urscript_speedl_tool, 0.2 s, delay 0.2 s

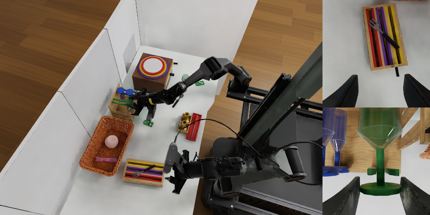R -168 970 622, -87 45 21, -23 2 -97, 42. L 36 866 223, -52 84 15, 28 0 96, 50. Camera 1107, 0 85 52, 100 0 0

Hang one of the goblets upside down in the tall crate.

speedl(in_tool([-0.019, -0.002, 0.044, 0.00, 0.00, 0.00]), a=5) # right
rq_move(255) # right
speedl(in_tool([0.000, 0.000, 0.000, 0.00, 0.00, 0.00]), a=5) # left
rq_move(126) # left
